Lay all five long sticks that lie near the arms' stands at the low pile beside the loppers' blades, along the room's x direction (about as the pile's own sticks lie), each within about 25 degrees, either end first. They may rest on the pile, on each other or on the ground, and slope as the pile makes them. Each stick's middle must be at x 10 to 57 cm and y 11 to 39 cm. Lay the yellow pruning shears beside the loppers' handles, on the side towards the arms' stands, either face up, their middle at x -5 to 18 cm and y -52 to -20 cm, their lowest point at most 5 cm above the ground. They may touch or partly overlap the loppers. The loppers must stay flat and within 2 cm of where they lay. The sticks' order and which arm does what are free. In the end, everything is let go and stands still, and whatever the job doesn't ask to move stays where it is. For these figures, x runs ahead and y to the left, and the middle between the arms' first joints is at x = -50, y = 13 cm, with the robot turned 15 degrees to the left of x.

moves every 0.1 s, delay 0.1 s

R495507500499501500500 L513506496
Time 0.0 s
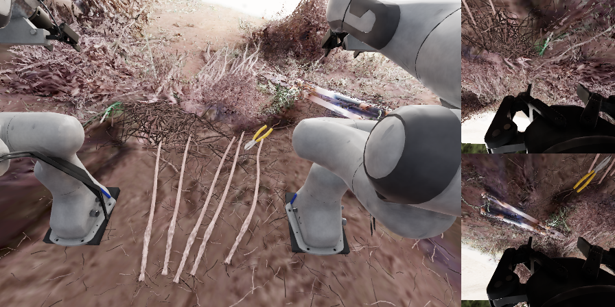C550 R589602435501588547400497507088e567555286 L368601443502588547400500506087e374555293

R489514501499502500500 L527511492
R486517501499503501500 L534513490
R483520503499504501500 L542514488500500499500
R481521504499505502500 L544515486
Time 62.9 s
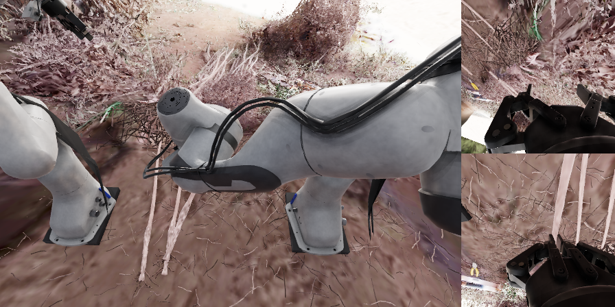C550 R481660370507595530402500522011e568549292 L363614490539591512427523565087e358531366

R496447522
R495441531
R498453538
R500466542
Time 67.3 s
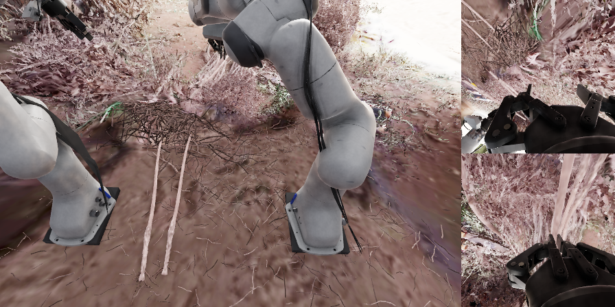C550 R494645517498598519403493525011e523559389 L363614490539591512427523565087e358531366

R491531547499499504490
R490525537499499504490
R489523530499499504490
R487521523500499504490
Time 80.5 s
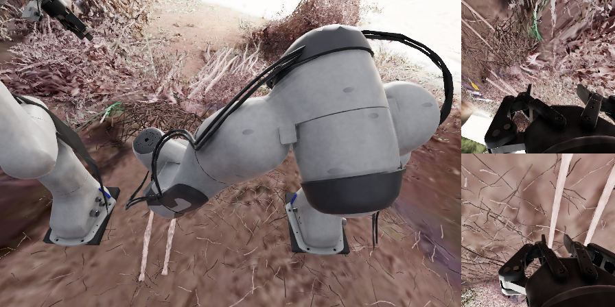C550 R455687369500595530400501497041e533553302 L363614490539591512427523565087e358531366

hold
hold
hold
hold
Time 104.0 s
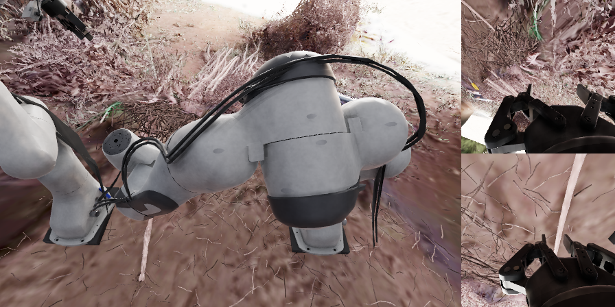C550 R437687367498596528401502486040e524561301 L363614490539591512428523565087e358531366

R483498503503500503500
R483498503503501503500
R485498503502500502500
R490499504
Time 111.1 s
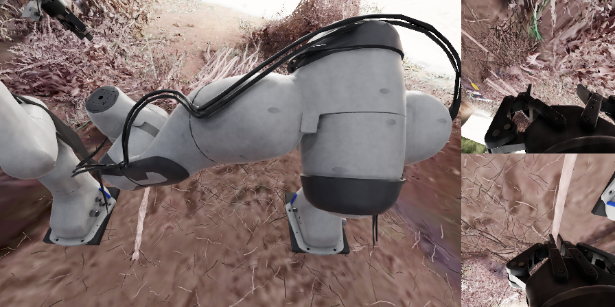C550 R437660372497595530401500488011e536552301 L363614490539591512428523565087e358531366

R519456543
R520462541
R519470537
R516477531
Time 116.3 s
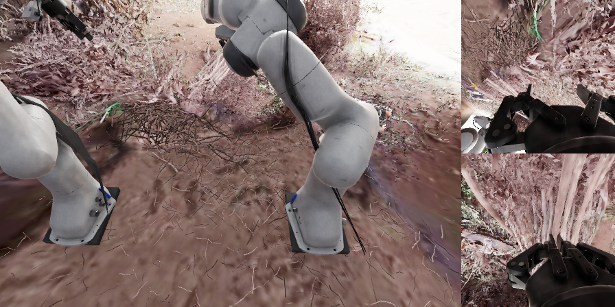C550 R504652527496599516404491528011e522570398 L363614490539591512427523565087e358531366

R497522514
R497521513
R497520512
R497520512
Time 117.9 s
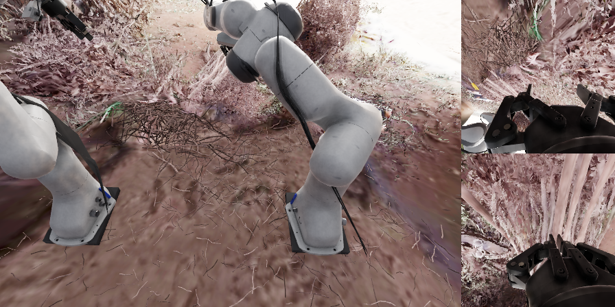C550 R505661532494599515405490528011e523578405 L363614490539591512427523565087e358531366

R499497498
R500498498
R501499498
R501499498
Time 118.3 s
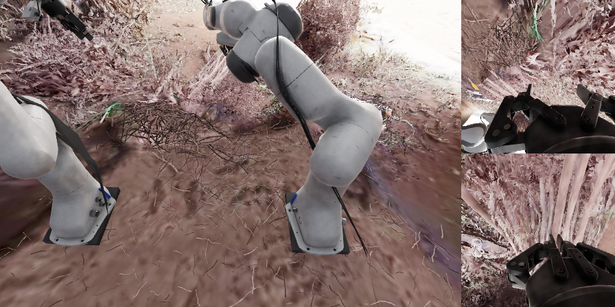C550 R504661533494599515404490528011e523578405 L363614490539591512427523565087e358531366

R501499498
R501499498
R501499498
R501499498
R501499498
R501499498
R501499498
R501499498
R501499498
R501499498
hold
R500503499
R499507499
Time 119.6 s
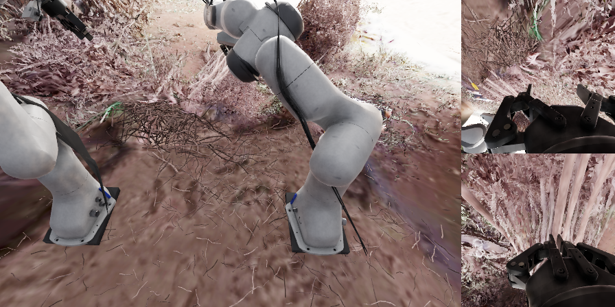C550 R505660532494599515405490528011e523577405 L363614490539591512427523565087e358531366

R499508499
R499510501
R499511502
R499511503
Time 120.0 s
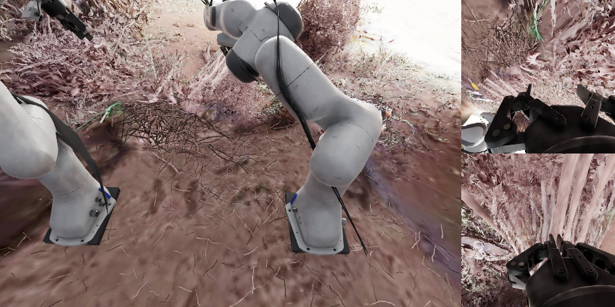C550 R505662531494599514405490529011e523577404 L363614490539591512427523565087e358531366

R499512504
R498513506
R498513507
R498514508
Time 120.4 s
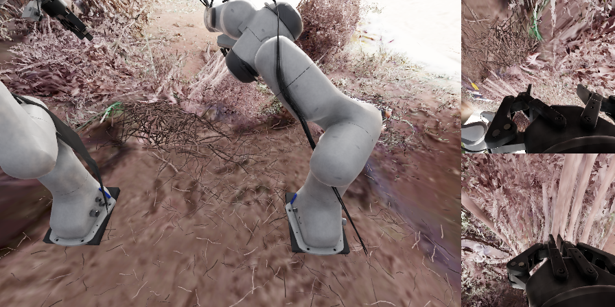C550 R505663530494599512405491529011e523577404 L363614490539591512427523565087e358531366

R498515509
R498515509
R498516509
R498517509
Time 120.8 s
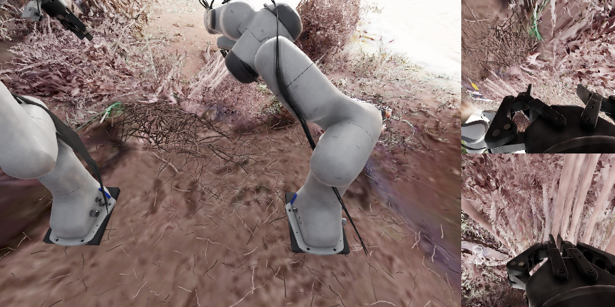C550 R505665530494599512405491529011e523578404 L363614490539591512427523565087e358531366

R499517509
R499519509
R500500500500500500490
hold
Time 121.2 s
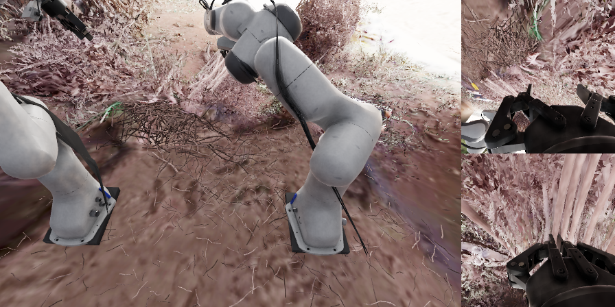C550 R505666530494599512405490529011e523578404 L363614490539591512427523565087e358531366

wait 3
R500501500500500500518
R500501500500500500518
R500501500500500500517
R500500500500500500508
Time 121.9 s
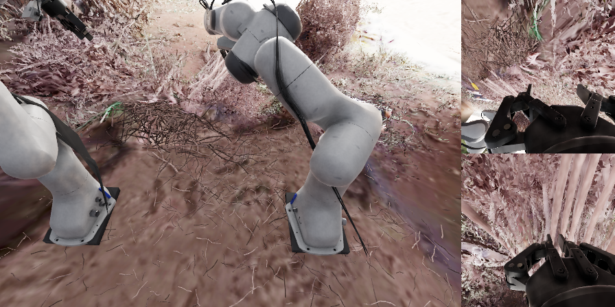C550 R505666530494599512405490530024e523578404 L363614490539591512427523565087e358531366

hold
hold
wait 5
R500485497
R500470493
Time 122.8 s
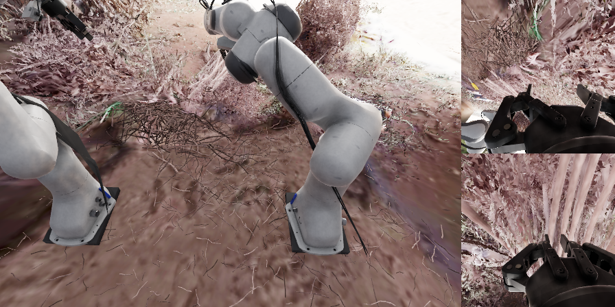C550 R505666530494599512405490530029e523578404 L363614490539591512427523565087e358531366

R500454486500500500537
R500445479500500500537
R502442473500500500540
R504444468499500500540
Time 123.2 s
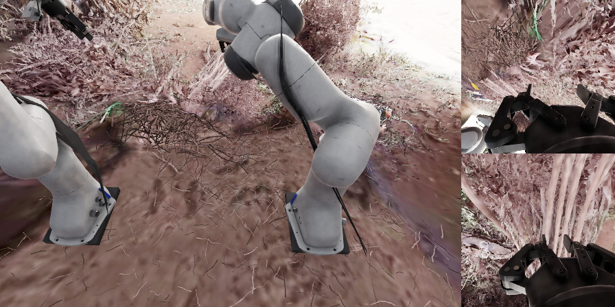C550 R504653527493599513405490529045e522572400 L363614490539591512427523565087e358531366

R506447465499500499539
R507449464499500499530
R507451463499501499521e504464464
R506451463499501499512e505466464
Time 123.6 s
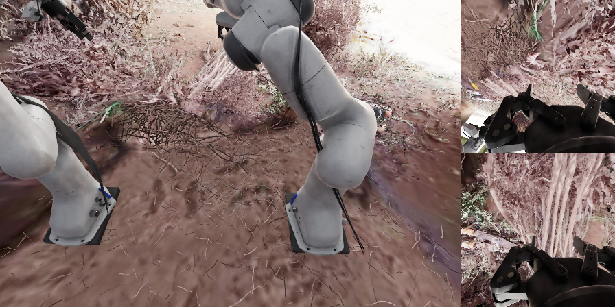C550 R505638520493599513405489529076e523562392 L363614490539591512427523565087e358531366

R505467473
R504483483
R504496492
R505502498
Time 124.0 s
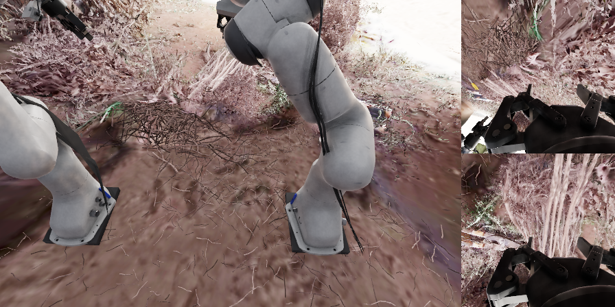C550 R506625511491599512405488529088e524554384 L363614490539591512427523565087e358531366

R504502500500501497500
R503500501501501497500
R501498502
R499498502
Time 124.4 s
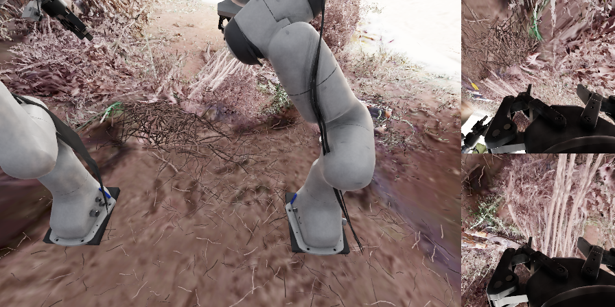C550 R507626510493599512405490529088e524553383 L363614490539591512427523565087e358531366

R498498503
R498498503
R499498503
R499499502
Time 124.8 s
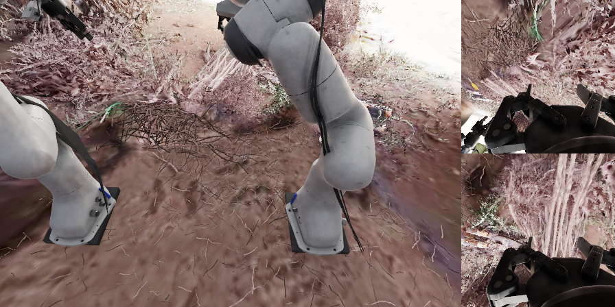C550 R507626511494599512405491530088e524553383 L363614490539591512427523565087e358531366

hold
hold
hold
hold
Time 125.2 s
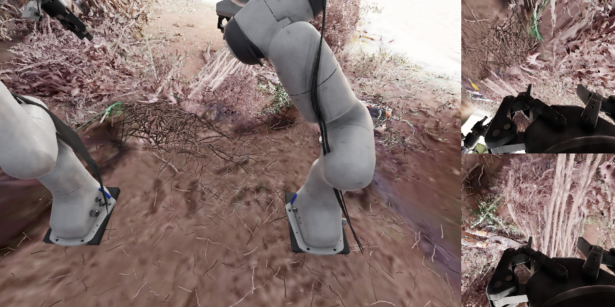C550 R507626511494599513405490530088e524553383 L363614490539591512427523565087e358531366

hold
hold
hold
hold
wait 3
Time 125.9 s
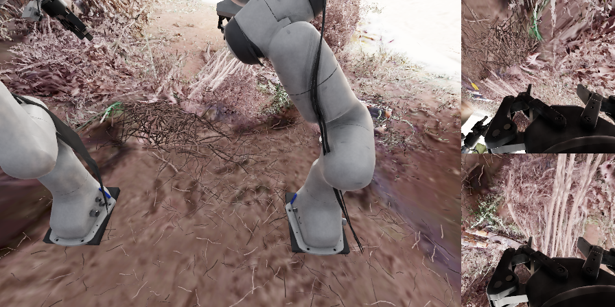C550 R507626511494599513405490530088e524553383 L363614490539591512427523565087e358531366

hold
hold
hold
hold
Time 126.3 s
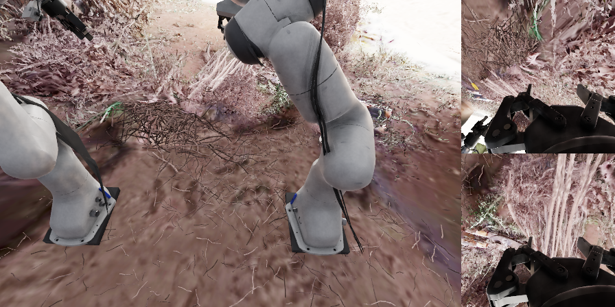C550 R507626511494599513405490530088e524553383 L363614490539591512427523565087e358531366

done
